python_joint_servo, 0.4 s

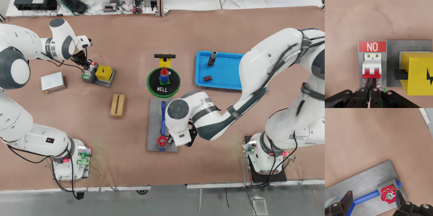R joints -5 31 93 -134 -40 124 -128, 38 -38 173, 1 0 -100, -89 45 -1, 72. L joints -15 8 7 -137 -3 145 12, 487 471 96, -2 0 -100, -29 -96 1, 0. Camera -194 11 1120, 37 1 -93, -3 -100 -2
right.servo_j([-0.095, 0.534, 1.622, -2.339, -0.700, 2.164, -2.228])
right.gripper.move(0.072)
left.servo_j([-0.259, 0.140, 0.128, -2.398, -0.051, 2.535, 0.215])
left.gripper.move(0.000)

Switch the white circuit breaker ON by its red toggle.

left.servo_j([-0.261, 0.180, 0.124, -2.356, -0.056, 2.553, 0.211])
